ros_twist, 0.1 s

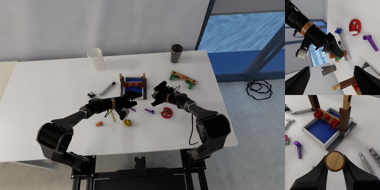R 357 -122 115, 56 51 -66, 63 -77 -6, 25. L 294 -12 191, 30 -88 -37, -7 37 -93, 83. Camera -124 -39 979, 49 0 -87, -5 -100 -3

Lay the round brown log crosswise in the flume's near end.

right_twist: {linear: {x: -0.099, y: 0.111, z: 0.117}, angular: {x: 0.73, y: 0.08, z: 0.30}}
right_gripper: {position: 0.000}
left_twist: {linear: {x: 0.014, y: -0.032, z: -0.014}, angular: {x: 0.00, y: 0.00, z: 0.00}}
left_gripper: {position: 0.085}
